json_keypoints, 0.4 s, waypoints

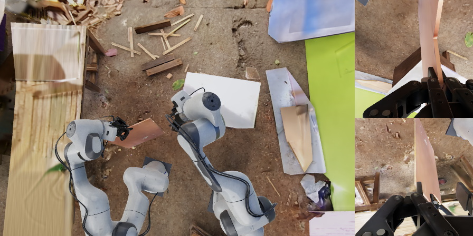R 346 194 768, -24 41 -88, -96 -22 15, 50. L 250 415 629, 18 -43 -88, 77 62 -15, 6. Camera 287 88 1794, 7 8 -99, 28 -96 -6
{"right": {"points": [374.8, 144.6, 873.8, 380.3, 202.0, 762.8, 312.6, 186.5, 773.7]}, "left": {"points": [228.3, 466.7, 734.9, 260.3, 422.9, 627.1, 239.9, 406.4, 631.0]}}

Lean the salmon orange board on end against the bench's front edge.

{"right": {"points": [374.1, 145.1, 873.7, 379.3, 202.5, 762.9, 312.1, 187.0, 773.6]}, "left": {"points": [158.0, 587.6, 656.5, 209.4, 565.2, 549.9, 202.0, 546.7, 552.1]}}
